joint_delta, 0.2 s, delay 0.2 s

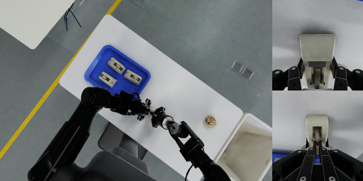R joints 59 -5 -17 62 43 -16 -24, 270 -2 73, -7 42 -91, -99 -15 0, 8. L joints -60 -2 28 -62 112 -18 -6, 266 32 28, 5 -34 -94, 99 15 0, 50. Camera 306 148 1003, 3 2 -100, 56 -83 0

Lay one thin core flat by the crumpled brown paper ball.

R513490505521505488499492 L500500500500500500500458
